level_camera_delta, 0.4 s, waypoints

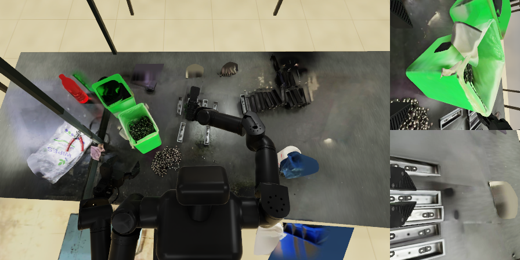R -14 1157 616, -11 83 55, 98 19 -10, 18. L -321 1064 262, 21 58 79, 96 1 -26, 108. Camera 1201, 2 93 37, 100 -2 0

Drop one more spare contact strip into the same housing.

R503490491497500500518
